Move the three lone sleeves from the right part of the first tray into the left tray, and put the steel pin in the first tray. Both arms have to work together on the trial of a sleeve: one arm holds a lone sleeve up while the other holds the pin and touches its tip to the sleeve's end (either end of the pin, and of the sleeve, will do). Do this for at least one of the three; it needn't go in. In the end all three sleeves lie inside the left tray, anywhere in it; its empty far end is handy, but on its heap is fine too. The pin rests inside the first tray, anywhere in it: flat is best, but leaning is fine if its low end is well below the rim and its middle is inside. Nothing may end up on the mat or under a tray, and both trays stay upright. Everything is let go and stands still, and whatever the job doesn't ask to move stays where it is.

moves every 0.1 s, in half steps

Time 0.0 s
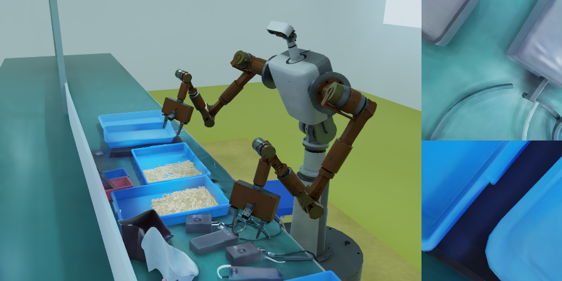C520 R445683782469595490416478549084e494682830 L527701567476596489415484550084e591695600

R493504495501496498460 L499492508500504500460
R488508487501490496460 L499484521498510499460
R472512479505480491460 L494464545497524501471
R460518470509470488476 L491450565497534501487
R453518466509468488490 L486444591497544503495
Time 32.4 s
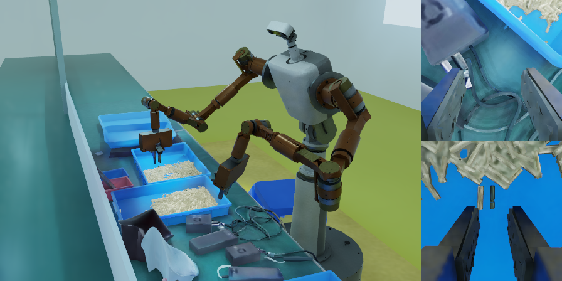C520 R432707733501600500414500449015e483675785 L508682598473595516549500587030e580628523

hold
hold
R502510501
R503520499
R503520499
R502516501
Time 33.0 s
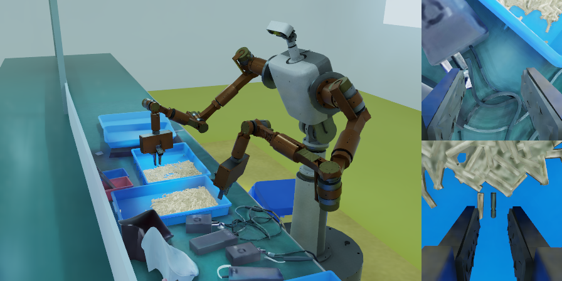C520 R432710733500600500414500449015e484676785 L508682598473595516549500587030e580628523

R500514500
R500512500e514506490
R500504500500498500495e512506490
R501502498500498500495
R504502501502500501495
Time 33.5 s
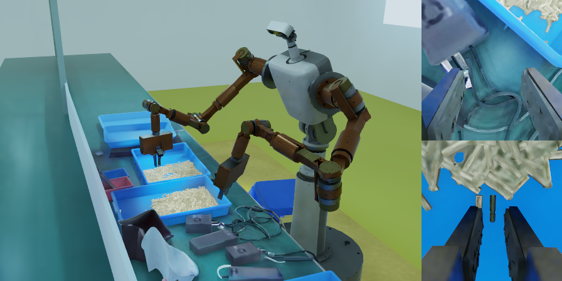C520 R432711733500600500415500447009e486677784 L508682598473595516549500587030e580628523

R503500499500500500495
R500502500500500500495
hold
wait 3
R500488500
R500478500
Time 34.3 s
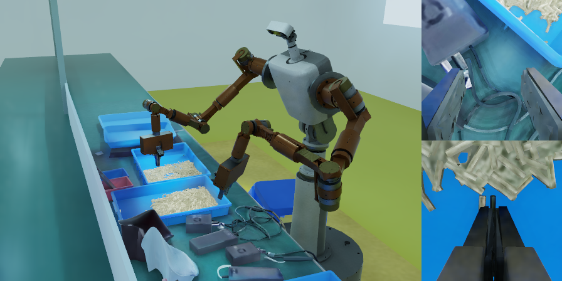C520 R432710733501600500415500447000e486676784 L508682598473595516549500587030e580628523

R500456500497500503500
R500438500495500507500
R498446499495500507500
R498462499496500505500
R500482500
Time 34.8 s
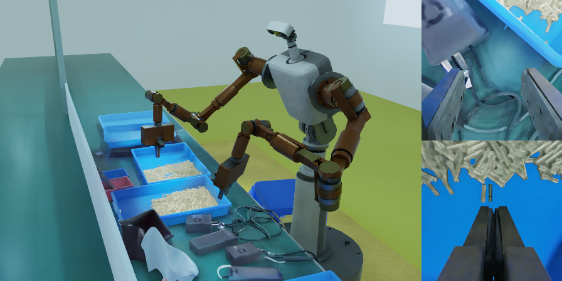C520 R433699732496600497416495447000e484675783 L508682598473595516549500587030e580628523

R500496500e505502491
Re507502492
hold
hold
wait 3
R500512500501500498512
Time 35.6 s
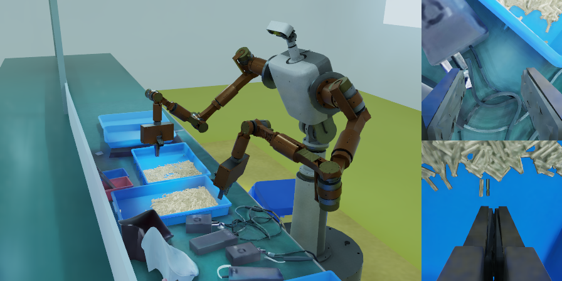C520 R432698733496600497415495448004e484675783 L508682598473595516549500587030e580628523

R499524497501500496512
R501538498504500495505
R501548498507500494500
R500542500504500495500
R500530500
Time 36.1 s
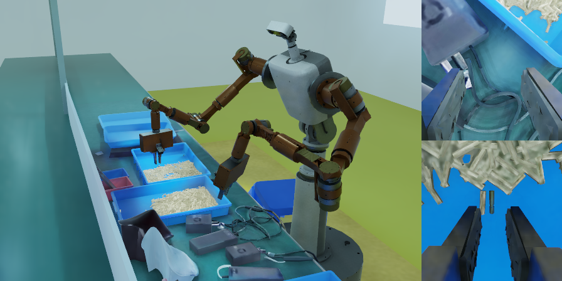C520 R432708732500600500415500448013e486676782 L508682598473595516549500587030e580628523

R500522500
R500516500e516508491
R502512501e515506488
R503510499
R500506500
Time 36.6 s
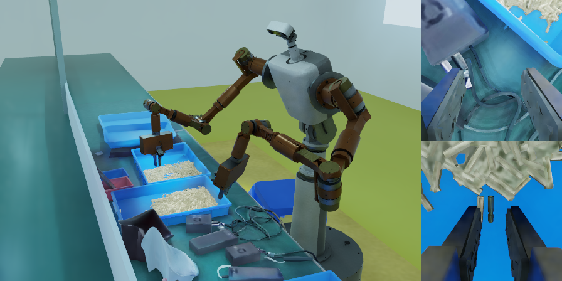C520 R432711733500600500415500447013e488677782 L508682598473595516549500587030e580628523

hold
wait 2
R495502496
R491502495
R489502496
R487502495
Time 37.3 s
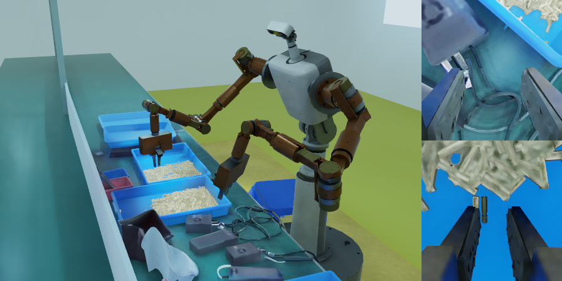C520 R431711732501600500415501447014e487676781 L508682598473595516549500587030e580628523

R487502495
R500500500
R500500500
R498508499
R508504503
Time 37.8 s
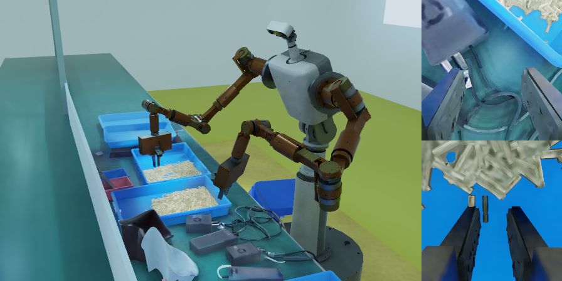C520 R431711732500600499415500447014e487676781 L508682598473595516549500587030e580628523

R516502508
R512502507
R505502504
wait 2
R502500501
R502498501
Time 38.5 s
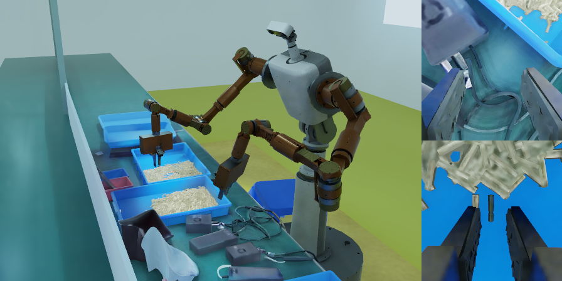C520 R432711732499600499415499447013e488677782 L508682598473595516549500587030e580628523

R501498503501500498495
R501500503501500498495
R500502500500500500495
R501500498500500500495
hold
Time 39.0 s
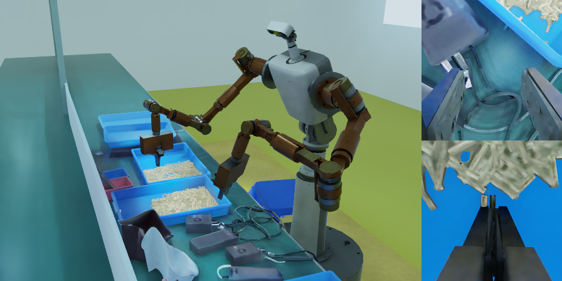C520 R432711733501600500415500447000e488677782 L508682598473595516549500587030e580628523

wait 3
R499500504
R496500505
R495500507
R495500507
R495500507
R495502509
R495502509e505502493
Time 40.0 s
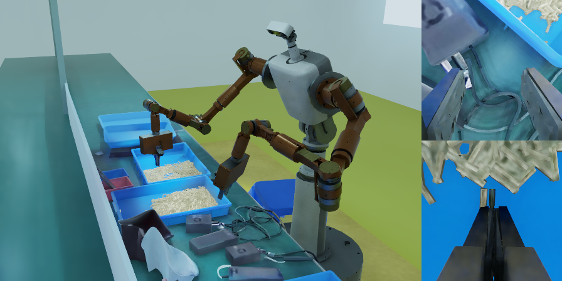C520 R432711734501600499415500447000e488677782 L508682598473595516549500587030e580628523

R495500507e505502491
R495500507
R495500507
R496500505
hold
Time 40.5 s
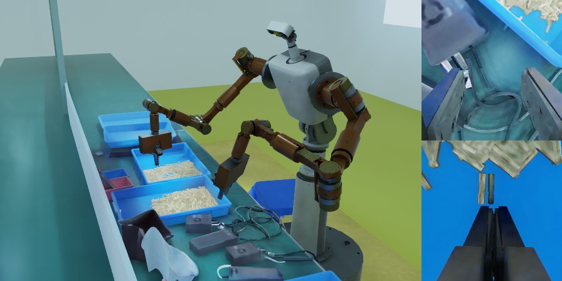C520 R431711735501600499415501447000e488677782 L508682598473595516549500587030e580628523

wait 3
R500492500503500497500
R502484501506500496500
R509486493
R516492485503502499500
R516498485
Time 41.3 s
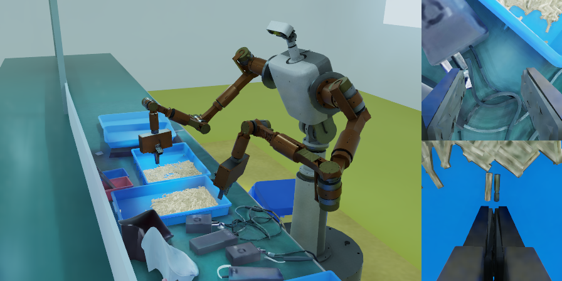C520 R432709735503600503415504448000e487676780 L508682598473595516549500587030e580628523

R516502485
R509504493501500498500
R503506497
R501504498
Re506500489
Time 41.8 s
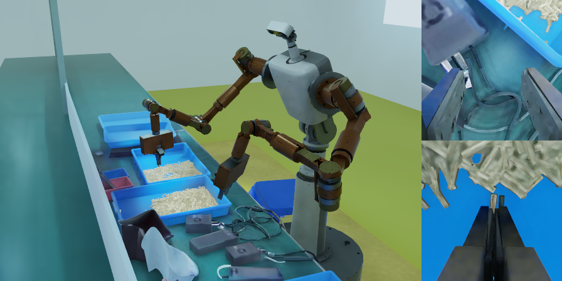C520 R434710733504600504415505448000e488676779 L508682598473595516549500587030e580628523

Re505500491
hold
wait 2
R502502501
R500506500
R498506499
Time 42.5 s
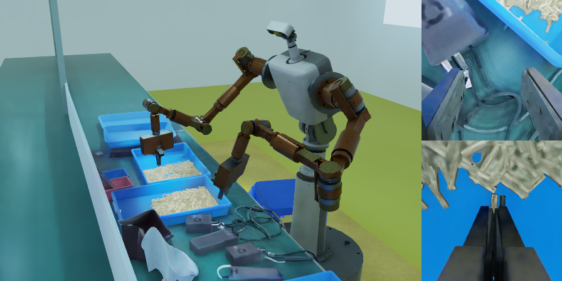C520 R434710734504600504415505448000e489676778 L508682598473595516549500587030e580628523

R498506499
R496504499
R494502498
R492500497
R492500497
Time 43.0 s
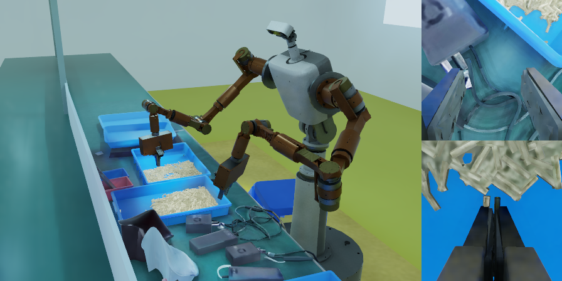C520 R433711733504600504415506448000e488676777 L508682598473595516549500587030e580628523

R492502497499500502500
R492502497e508502490
R491500497497500503500e508502490
R491500495
R493502495
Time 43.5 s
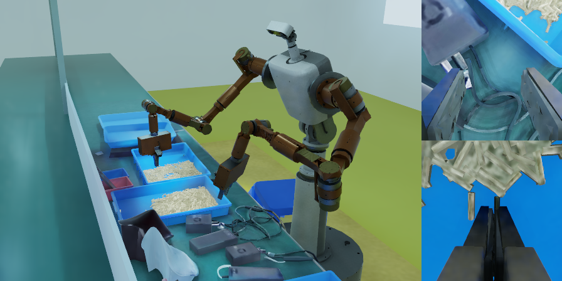C520 R431711732503600502415504448000e489676776 L508682598473595516549500587030e580628523

R492502497499502502500
R491500497499502504500
R492502497497500503500
R496502499
hold
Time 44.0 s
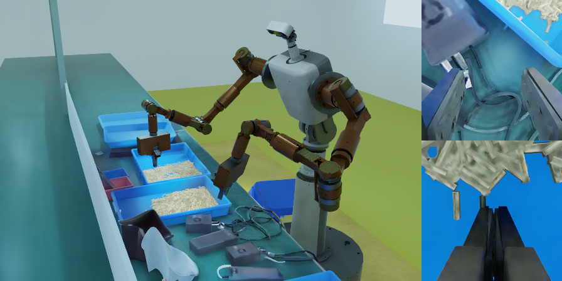C520 R429711731500600501415501448000e489676776 L508682598473595516549500587030e580628523

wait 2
R497500503
R496500505
R495500507
R495500509
R495502509
R495502509
R497500508
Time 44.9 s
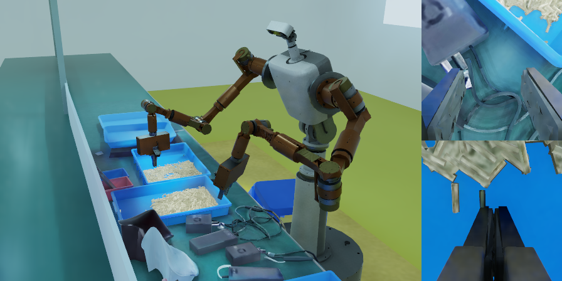C520 R428711732501600500415501448000e488676777 L508682598473595516549500587030e580628523

R495500507
R495500509
R494502511
R498492506
R501484503
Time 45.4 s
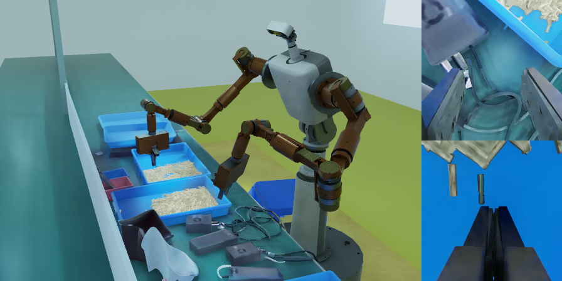C520 R427711734501600500415501448000e488676778 L508682598473595516549500587030e580628523

R506482502500500500514
R511484504498500499514
R508490503498500499506
Re505502491
Re505500491
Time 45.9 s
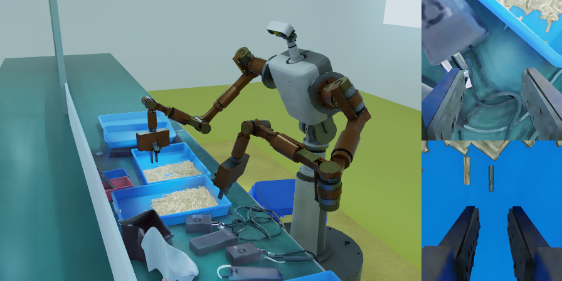C520 R428707736500600500414500449015e488676778 L508682598473595516549500587030e580628523

hold
hold
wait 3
R505504493500498500495
R507506488500498500495
R508508484500496500500
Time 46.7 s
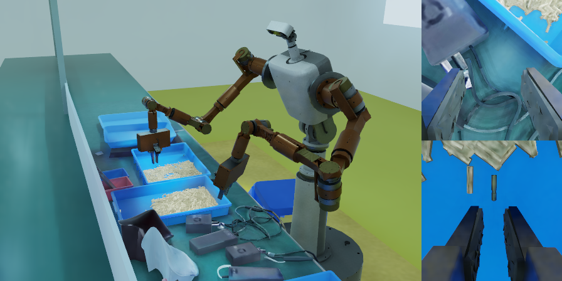C520 R429708734501600500415501448010e489676777 L508682598473595516549500587030e580628523

R511508483
R508508490
R501508496
R500506500
hold
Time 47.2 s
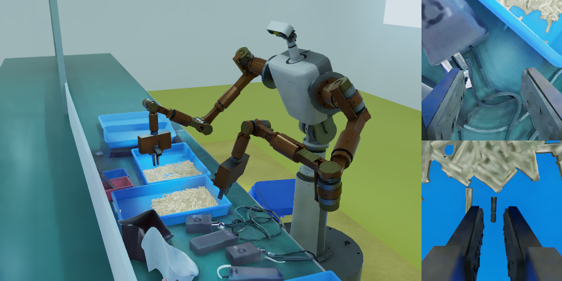C520 R430710732501600500416501446010e490676776 L508682598473595516549500587030e580628523

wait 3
R498500499
R496502499
R496504500
R496504500
R497504501
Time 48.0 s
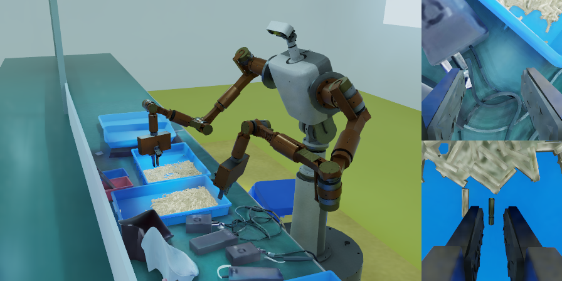C520 R430711732501600500416501446010e490676776 L508682598473595516549500587030e580628523

R500506500
R500506500
R500506500
hold
hold
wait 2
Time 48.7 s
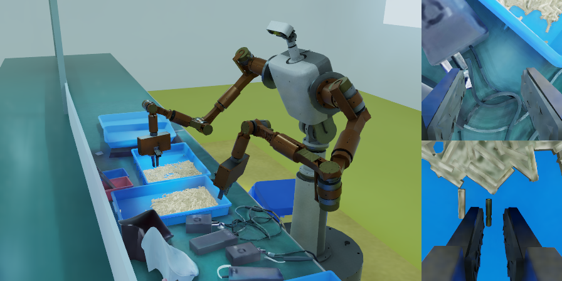C520 R430711732501600499416501446010e490677776 L508682598473595516549500587030e580628523

R500500500500500500495
R500500500500500500495
hold
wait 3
R500488500
R500478500
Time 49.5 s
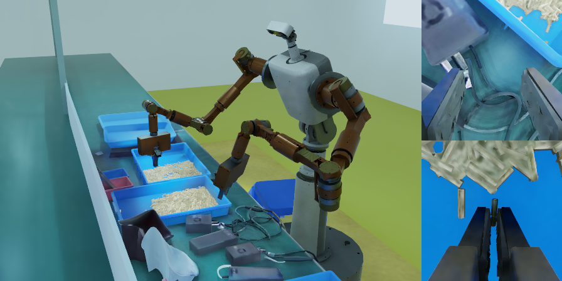C520 R430711732501600500416501446003e490676776 L508682598473595516549500587030e580628523

R498454499496500505500
R496434499491500512500
R499446497492500510500
R498462499495500507500
R498480499
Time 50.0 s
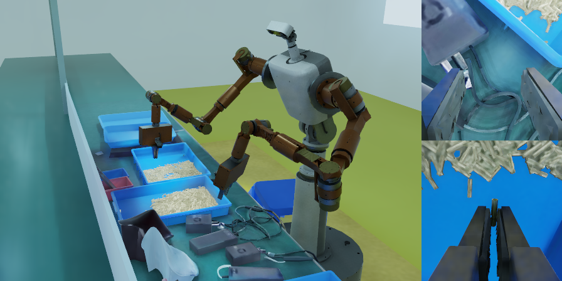C520 R430699732494600495416493446003e489676776 L508682598473595516549500587030e580628523

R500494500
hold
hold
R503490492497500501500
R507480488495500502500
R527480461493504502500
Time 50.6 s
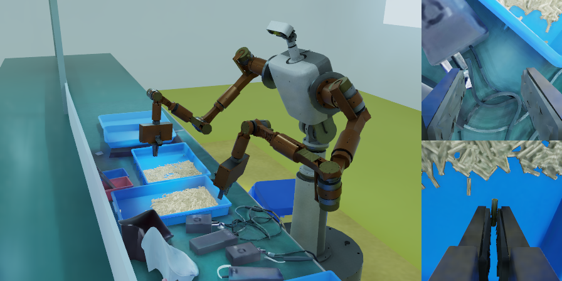C520 R430697730493600493415490448003e490676774 L508682598473595516549500587030e580628523

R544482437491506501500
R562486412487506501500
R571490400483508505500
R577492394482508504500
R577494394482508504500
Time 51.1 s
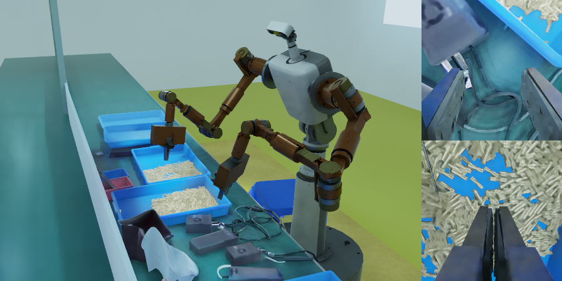C520 R447693706490597480412482456000e503678762 L508682598473595516549500587030e580628523

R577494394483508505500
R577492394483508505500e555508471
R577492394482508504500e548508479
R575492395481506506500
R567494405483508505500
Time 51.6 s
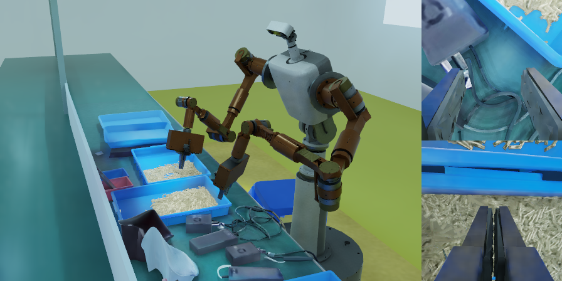C520 R466692679483592466410471467000e518680754 L508682598473595516549500587030e580628523

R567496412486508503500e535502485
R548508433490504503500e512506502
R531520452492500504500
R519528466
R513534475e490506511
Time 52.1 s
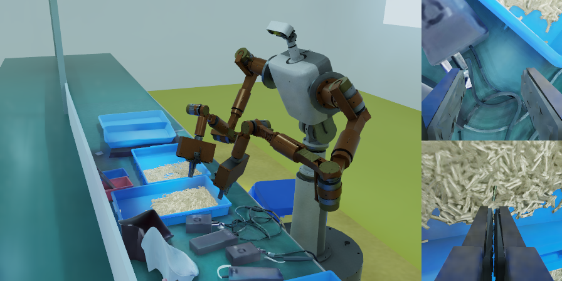C520 R477696664480589459410467472000e525681752 L508682598473595516549500587030e580628523

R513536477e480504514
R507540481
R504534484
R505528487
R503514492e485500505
